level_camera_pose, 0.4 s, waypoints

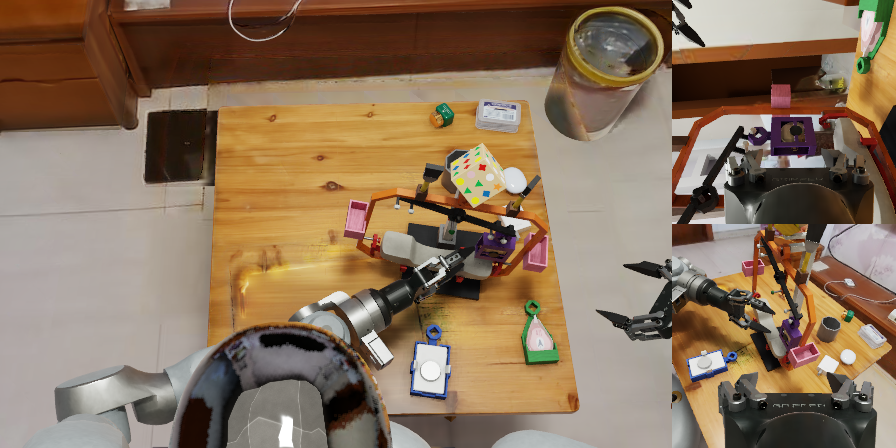R 415 1028 391, -54 67 51, 58 -15 80, 82. L 224 1162 498, 85 7 52, -9 100 2, 72. Camera 1318, 0 90 44, 100 0 0
R604757348446567551558485580082 L556791374585507552491600502072

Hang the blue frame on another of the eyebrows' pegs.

R595764346453572551567492573085 L544788371584508553495600492073
